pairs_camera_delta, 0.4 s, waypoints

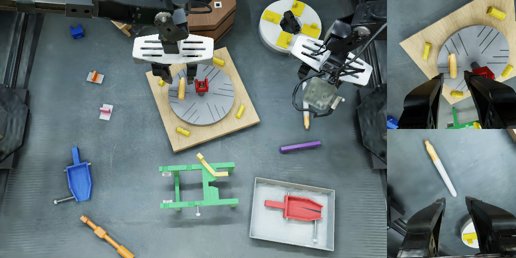R 257 -103 728, -5 32 95, -89 -45 10, 31. L -31 -105 715, 10 34 94, 99 3 -12, 32. Camera 722, 0 -33 -94

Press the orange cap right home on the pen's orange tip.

R: position x=+2 y=+37 z=+6 rotation rx=-0.1 ry=-4.8 rz=-23.5 grip=+1 | L: position x=+0 y=-2 z=+0 rotation rx=-0.1 ry=+0.0 rz=-0.4 grip=+1
